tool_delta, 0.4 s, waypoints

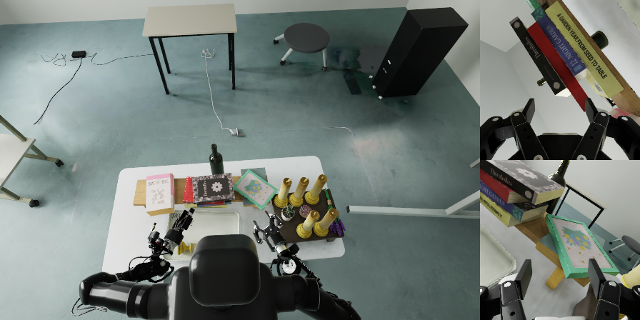R 96 1178 429, -42 24 87, 76 -44 48, 67. L -232 1169 458, 38 4 92, -55 81 19, 76. Camera 1383, 0 85 53, 100 0 0

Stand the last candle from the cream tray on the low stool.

R542423577512506447501 L465594458487455449501
